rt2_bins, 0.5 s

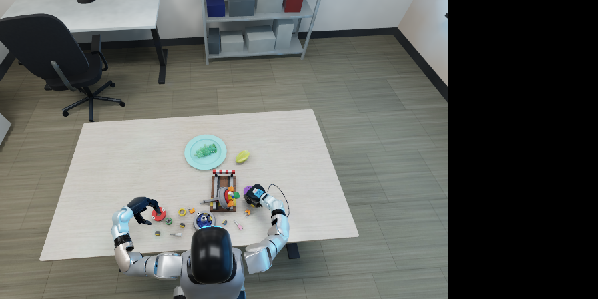R 317 -204 18, -36 23 -90, 64 77 -6, 21, tips -54 68 112, -50 95 119, -62 49 36. L 240 262 147, -34 -47 -81, 82 -57 -1, 46, tips 4 53 125, 5 109 132, 42 42 54. Camera -154 -32 1215, 56 -3 -83, -7 -100 -1

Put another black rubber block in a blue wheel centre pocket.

0 126 127 150 128 128 128 234 128 128 128 128 128 128 128 128 128 128 128 128 128 128 128 117 128 128 128 128 128 128 128 128 128
